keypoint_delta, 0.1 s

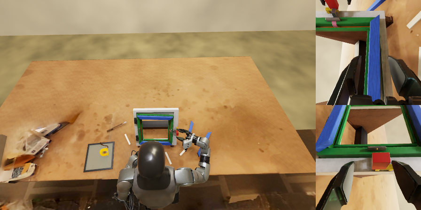R 137 887 352, -85 29 45, -1 -85 52, 57. L -19 955 286, 72 37 59, -2 86 -52, 42. Camera 1034, 0 84 55, 100 0 0

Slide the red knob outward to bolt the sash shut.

R499496501498494501498500494 L503498498503495501502502497
